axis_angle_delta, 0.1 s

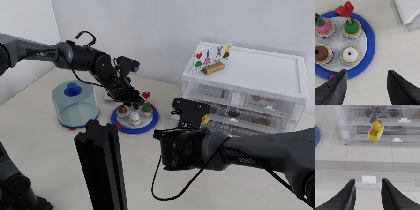R 263 -47 180, 77 4 -64, 5 -100 0, 28. L 371 183 152, 47 -15 -87, -29 -96 0, 44. Camera -199 -140 657, 72 30 -62, 38 -93 0

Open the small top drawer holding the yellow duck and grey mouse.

right position: 0.0 -0.1 -0.1; gripper: 4.6
left position: 0.0 0.0 0.0; rotation: 0.68 0.28 -0.68 0.1; gripper: 4.5
